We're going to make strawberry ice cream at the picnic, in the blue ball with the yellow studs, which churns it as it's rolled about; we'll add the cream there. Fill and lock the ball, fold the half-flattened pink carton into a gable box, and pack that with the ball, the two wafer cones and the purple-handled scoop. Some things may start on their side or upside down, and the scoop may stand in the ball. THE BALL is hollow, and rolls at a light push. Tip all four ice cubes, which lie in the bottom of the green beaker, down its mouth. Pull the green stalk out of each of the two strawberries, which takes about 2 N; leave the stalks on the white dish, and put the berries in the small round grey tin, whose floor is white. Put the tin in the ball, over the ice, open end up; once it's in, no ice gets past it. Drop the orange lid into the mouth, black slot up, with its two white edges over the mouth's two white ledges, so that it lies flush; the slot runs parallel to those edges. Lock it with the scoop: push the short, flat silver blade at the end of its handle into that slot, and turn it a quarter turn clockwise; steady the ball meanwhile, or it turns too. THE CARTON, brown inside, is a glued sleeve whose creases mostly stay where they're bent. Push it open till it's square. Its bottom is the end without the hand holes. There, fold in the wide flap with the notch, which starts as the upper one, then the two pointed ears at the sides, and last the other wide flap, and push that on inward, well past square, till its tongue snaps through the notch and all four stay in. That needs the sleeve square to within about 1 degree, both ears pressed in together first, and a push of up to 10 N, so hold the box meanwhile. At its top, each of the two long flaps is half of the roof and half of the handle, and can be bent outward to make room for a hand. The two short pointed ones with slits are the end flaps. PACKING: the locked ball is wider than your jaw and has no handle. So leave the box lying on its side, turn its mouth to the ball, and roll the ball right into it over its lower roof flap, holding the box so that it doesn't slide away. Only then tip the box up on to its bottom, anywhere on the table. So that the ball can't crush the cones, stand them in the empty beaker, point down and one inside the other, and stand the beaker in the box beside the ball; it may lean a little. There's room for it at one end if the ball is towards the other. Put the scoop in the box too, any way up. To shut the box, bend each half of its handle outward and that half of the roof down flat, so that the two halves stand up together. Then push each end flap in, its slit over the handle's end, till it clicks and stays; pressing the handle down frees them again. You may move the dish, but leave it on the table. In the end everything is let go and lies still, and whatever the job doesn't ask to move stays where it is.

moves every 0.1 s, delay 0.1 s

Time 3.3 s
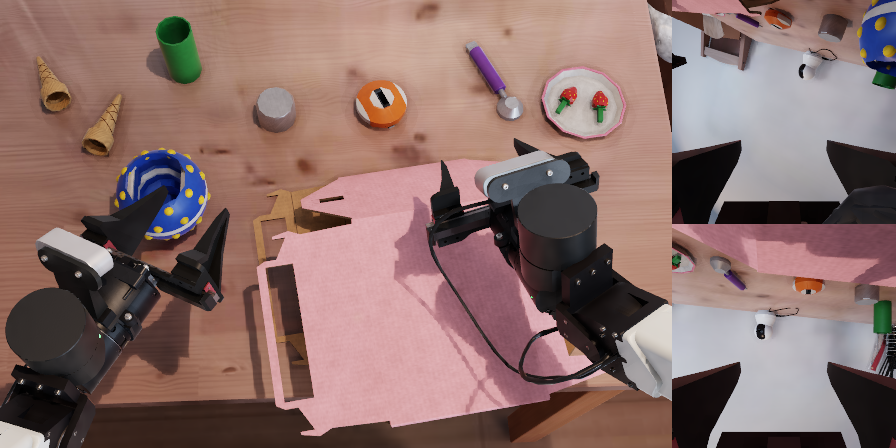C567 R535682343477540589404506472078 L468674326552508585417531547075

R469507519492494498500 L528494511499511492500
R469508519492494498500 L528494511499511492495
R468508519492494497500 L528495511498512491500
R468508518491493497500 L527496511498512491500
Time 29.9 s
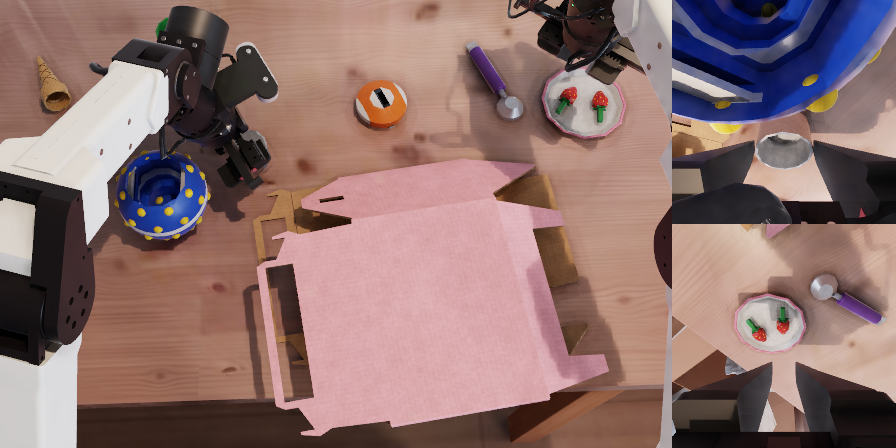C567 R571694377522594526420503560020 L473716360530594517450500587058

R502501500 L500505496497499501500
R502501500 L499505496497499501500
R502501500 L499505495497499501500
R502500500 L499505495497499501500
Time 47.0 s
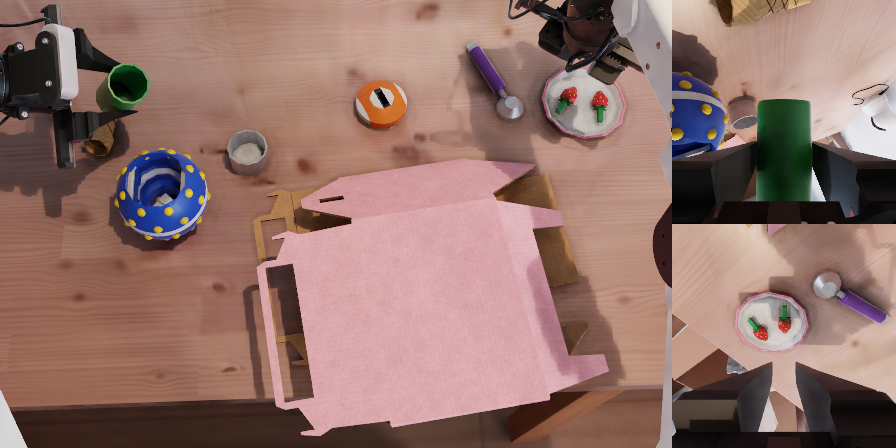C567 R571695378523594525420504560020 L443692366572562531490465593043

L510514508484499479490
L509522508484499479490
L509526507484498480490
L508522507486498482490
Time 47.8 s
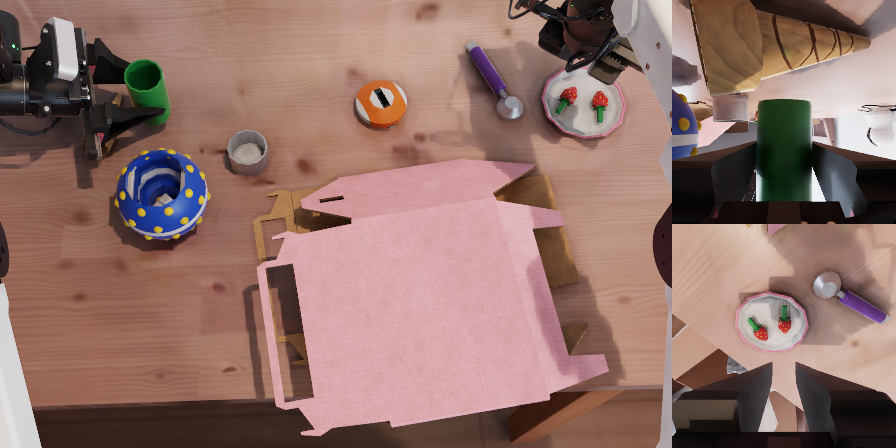C567 R571695378523594525420504560020 L448706373590539520480495598043

L502508500496500494490
L502506499496500495490
L502503498497500495490
L502503497497500496490
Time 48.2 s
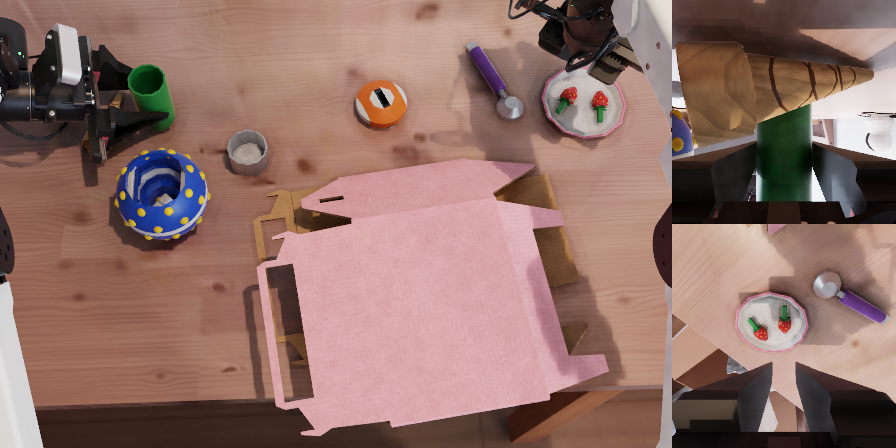C567 R571695378523594525420504560020 L448710374591537520480498598043

L501505498498500496490
L501506498498499496490
L501504498498499496490
L501501498498500497528
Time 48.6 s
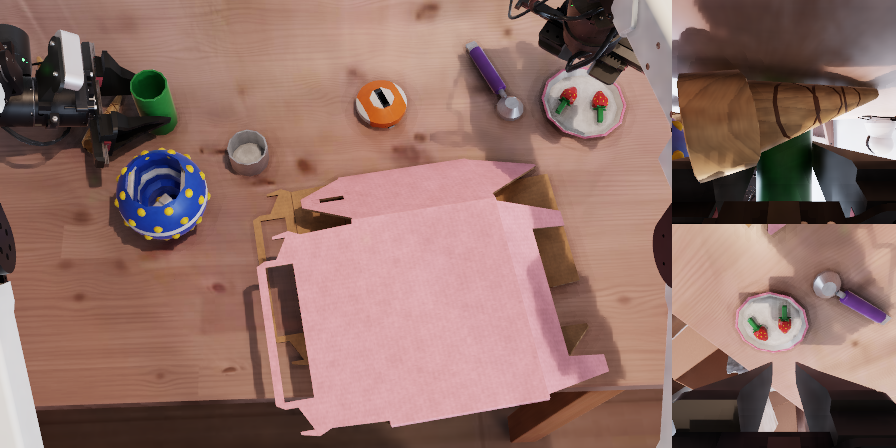C567 R571695378523594525420504560020 L448712374591536520479498598043

L500500498498500498528
L500501497497500498520
L501502497497500498500
L501502497497500498500
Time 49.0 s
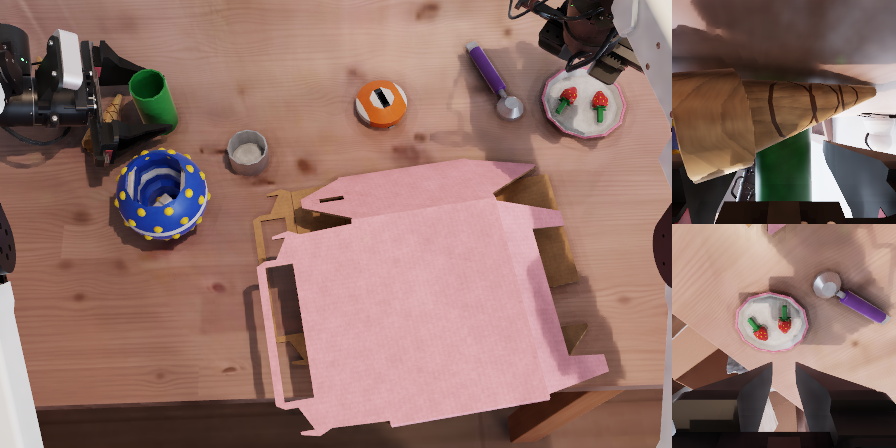C567 R571695378523594525420504560020 L448712374592535520479498598069

L501501497497500498500
L501501497497500498500
L501501497497500498500
L501502496497500498500
L501502496497500498500
L500501497
L500500498
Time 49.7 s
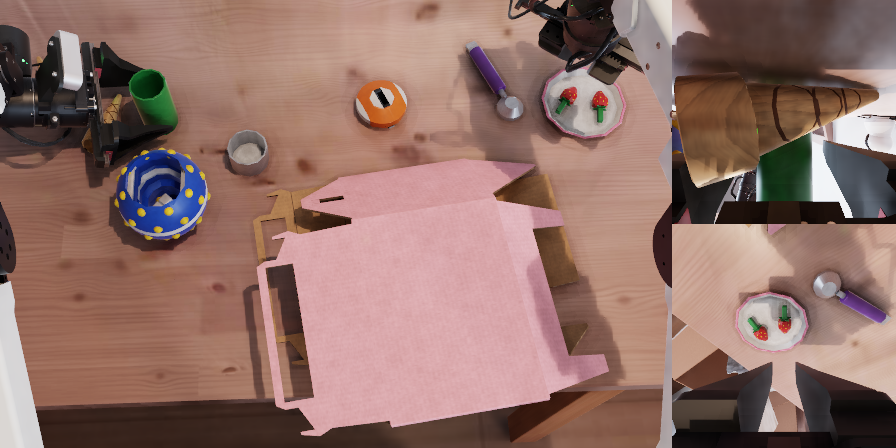C567 R571695378523594525420504560020 L448712374592535520479499598069

L500500498
L500500498
L500500498
L500500498
L500500498
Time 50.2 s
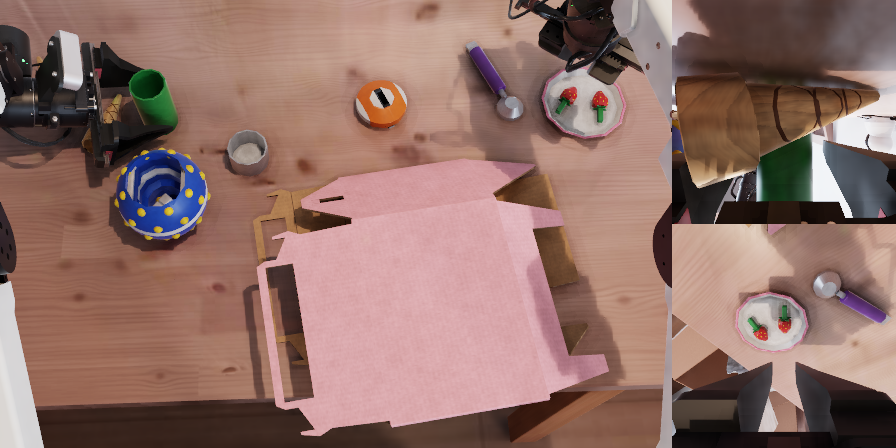C567 R571695378523594525420504560020 L448712374592535520479499598069

hold
hold
hold
hold
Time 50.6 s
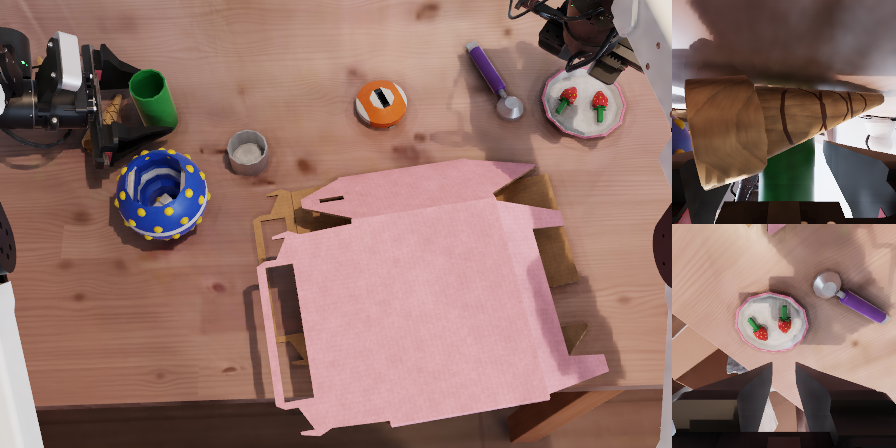C567 R571695378523594525420504560020 L448712374592534519479501598069

hold
L489493498
L477485495
L473484493497497502500
L477489492494495503500
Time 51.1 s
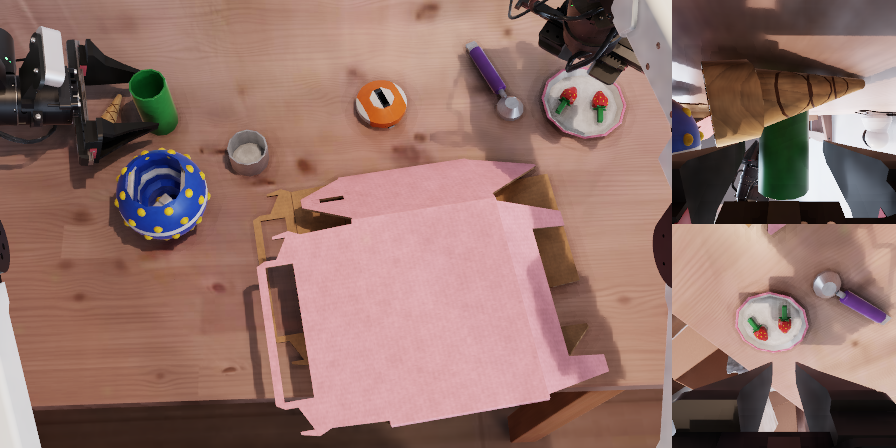C567 R571695378523594525420504560020 L443709373592534520478501598069

L487494494492492507500
L491496495489489509500
L491499499488487511500
L491502500487486511500
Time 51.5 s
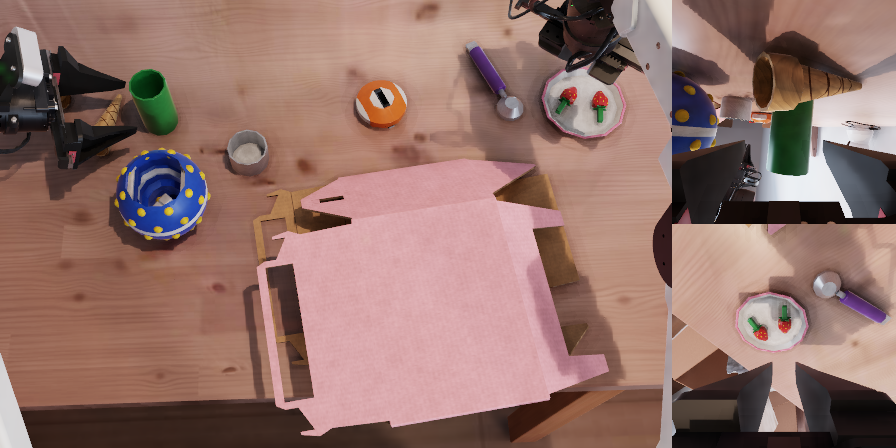C567 R571695378523594525420504560020 L438707370587542525468511594069

L491503500487485511496
L491501500487485511500
L491500500488485511500
L491501499488485511500
